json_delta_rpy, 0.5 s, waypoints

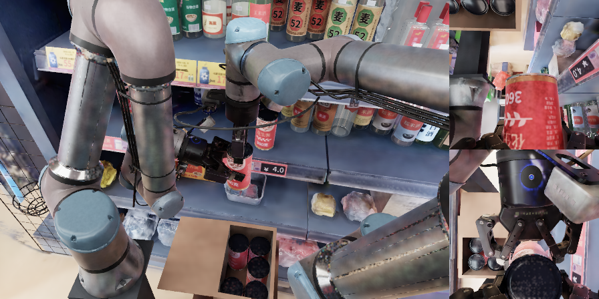R 231 -1 -143, 0 0 -100, 100 -9 0, 66. L 231 -10 -201, -5 -94 -34, 100 -5 0, 66. Camera -328 -6 373, 74 6 -67, 8 -100 0

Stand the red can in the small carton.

{"right": {"position": {"x": 0.0, "y": -11.3, "z": 1.2}, "rotation": {"roll": 0.0, "pitch": 0.0, "yaw": 0.1}, "grip": 0.29}, "left": {"position": {"x": 1.5, "y": 23.1, "z": 3.5}, "grip": 1.00}}
